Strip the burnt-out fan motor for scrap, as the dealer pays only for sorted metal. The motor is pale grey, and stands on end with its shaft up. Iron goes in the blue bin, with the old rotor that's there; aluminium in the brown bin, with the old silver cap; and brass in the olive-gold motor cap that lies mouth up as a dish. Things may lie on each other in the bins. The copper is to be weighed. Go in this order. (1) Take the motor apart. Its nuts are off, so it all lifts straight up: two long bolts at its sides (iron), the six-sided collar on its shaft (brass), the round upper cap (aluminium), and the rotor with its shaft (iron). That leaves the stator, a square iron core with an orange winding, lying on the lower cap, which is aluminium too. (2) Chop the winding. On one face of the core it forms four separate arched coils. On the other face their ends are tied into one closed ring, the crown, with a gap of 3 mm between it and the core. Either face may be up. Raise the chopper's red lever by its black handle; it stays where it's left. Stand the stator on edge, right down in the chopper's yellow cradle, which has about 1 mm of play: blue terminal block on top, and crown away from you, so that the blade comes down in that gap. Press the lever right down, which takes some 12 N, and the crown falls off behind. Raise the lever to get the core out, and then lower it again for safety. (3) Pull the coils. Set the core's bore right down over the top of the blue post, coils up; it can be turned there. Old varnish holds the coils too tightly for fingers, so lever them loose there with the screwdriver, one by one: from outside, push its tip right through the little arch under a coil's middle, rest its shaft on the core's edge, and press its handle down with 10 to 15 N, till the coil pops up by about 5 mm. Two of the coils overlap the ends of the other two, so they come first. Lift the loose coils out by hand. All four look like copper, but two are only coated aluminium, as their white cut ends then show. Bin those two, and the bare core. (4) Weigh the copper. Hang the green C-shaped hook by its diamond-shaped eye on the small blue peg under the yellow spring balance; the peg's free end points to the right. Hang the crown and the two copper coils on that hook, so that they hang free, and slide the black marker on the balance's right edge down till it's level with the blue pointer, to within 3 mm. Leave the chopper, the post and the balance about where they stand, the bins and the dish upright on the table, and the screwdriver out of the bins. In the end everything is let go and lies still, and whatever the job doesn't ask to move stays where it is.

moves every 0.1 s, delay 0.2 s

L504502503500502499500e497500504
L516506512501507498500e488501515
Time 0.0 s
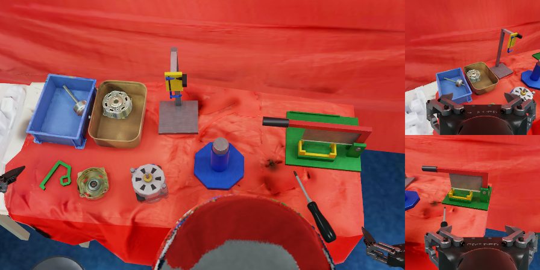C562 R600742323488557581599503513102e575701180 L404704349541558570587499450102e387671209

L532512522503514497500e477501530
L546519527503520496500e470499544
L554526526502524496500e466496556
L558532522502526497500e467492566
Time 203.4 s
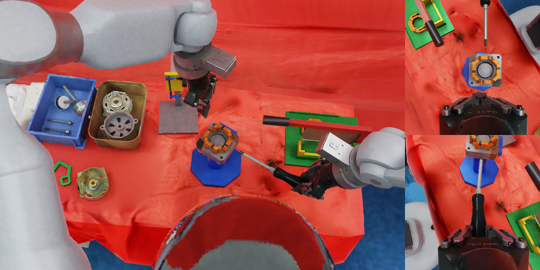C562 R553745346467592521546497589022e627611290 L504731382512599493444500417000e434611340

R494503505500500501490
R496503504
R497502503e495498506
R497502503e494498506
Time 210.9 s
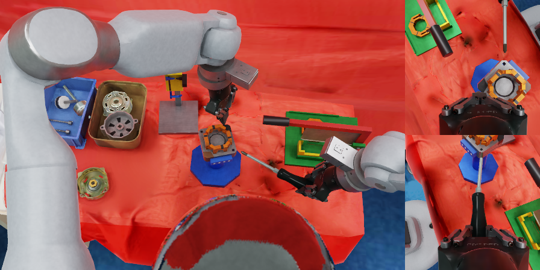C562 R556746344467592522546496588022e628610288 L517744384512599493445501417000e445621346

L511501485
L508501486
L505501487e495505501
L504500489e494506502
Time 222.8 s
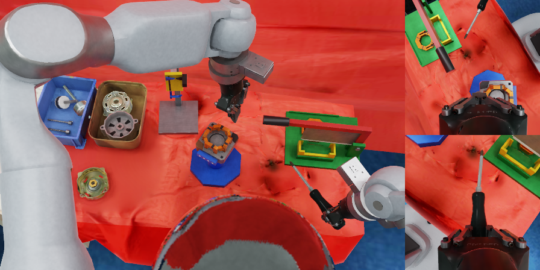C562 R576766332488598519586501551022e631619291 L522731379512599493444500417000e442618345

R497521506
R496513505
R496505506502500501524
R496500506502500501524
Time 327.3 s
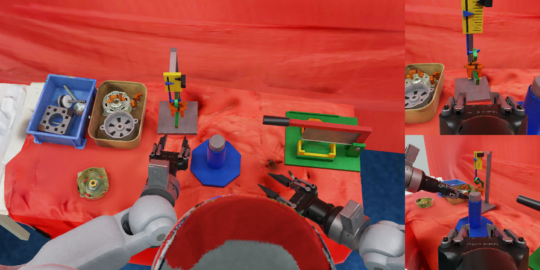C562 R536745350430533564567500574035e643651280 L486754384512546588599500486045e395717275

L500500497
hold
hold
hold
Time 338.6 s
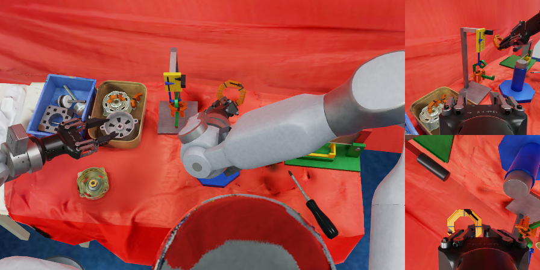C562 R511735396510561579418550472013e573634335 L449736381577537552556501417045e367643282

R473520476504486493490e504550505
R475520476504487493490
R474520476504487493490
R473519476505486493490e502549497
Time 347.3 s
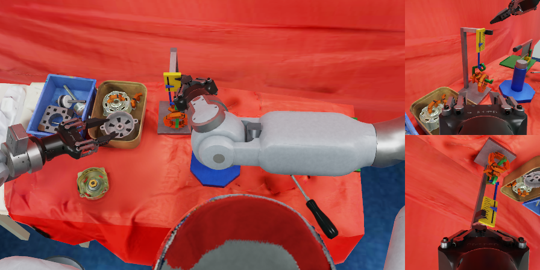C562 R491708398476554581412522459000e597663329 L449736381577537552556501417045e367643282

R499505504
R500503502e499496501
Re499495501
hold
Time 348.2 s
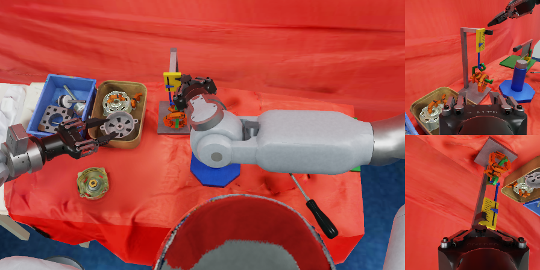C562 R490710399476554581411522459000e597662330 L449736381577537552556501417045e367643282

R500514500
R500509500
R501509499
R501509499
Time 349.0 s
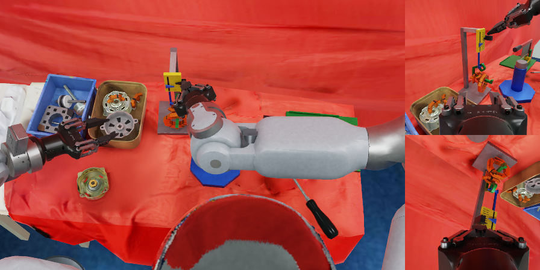C562 R490717399476554581411522459000e596665329 L449736381577537552556501417045e367643282

R500507500
R500507500
R500506500
R501505499
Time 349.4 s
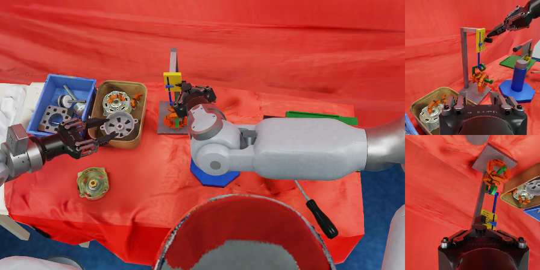C562 R490718400476554581411522459000e596666329 L449736381577537552556501417045e367643282

R501503499
R500503499
R500502499
R501502499
R501502500
R501502500
R501502499
R501502500
R501502500
R501502500
R501502500
R501502500
R502496496
R503490492
R503485484
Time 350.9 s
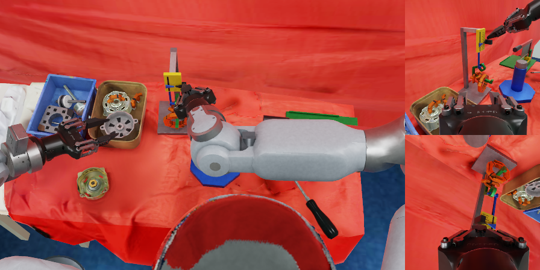C562 R491719399477554581411522459000e597666329 L449736381577537552556501417045e367643282

R504484480
R505484475500499500514
R506483474500499500513
R505481474501499500534e507481499
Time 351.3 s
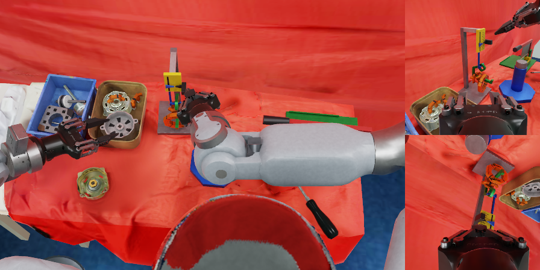C562 R493715391477555580411522459002e599664328 L449736381577537552556501417045e367643282

R505480474501499500526e506476500
R505479475501499500540
R506480474500499500528
R502487484501499500517e502484500
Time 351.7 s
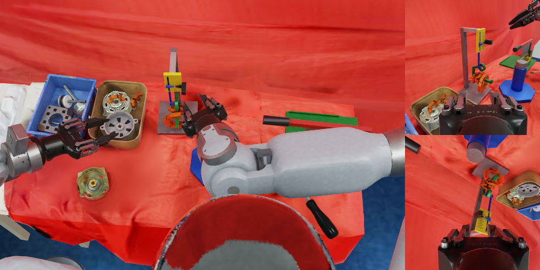C562 R496708381477555580411522459043e602658328 L449736381577537552556501417045e367643282

R499493495e499487501
hold
hold
R499498499
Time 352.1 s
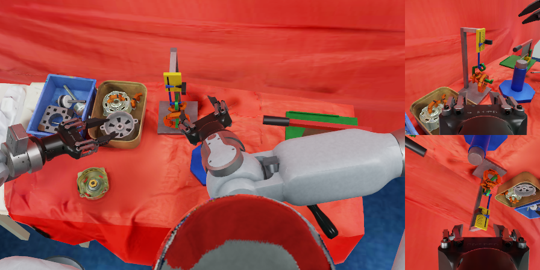C562 R497705377477554581412523459060e603655327 L449736381577537552556501417045e367643282

hold
hold
hold
hold
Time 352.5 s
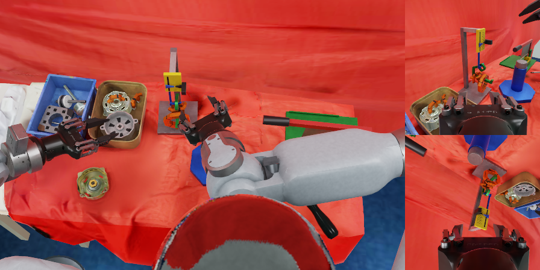C562 R497705377476554581412523459060e603654327 L449736381577537552556501417045e367643282

hold
hold
hold
hold
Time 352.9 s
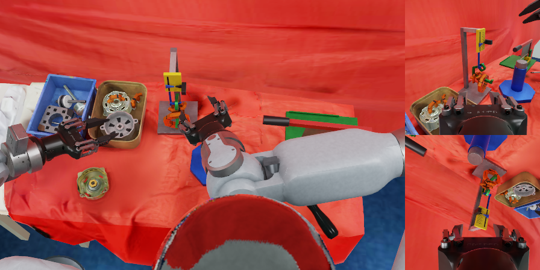C562 R497705377476554581412523459060e603654327 L449736381577537552556501417045e367643282

hold
hold
hold
hold
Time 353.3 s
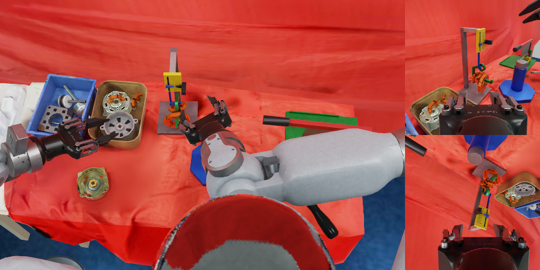C562 R497705377476554581412523459060e603654327 L449736381577537552556501417045e367643282

done
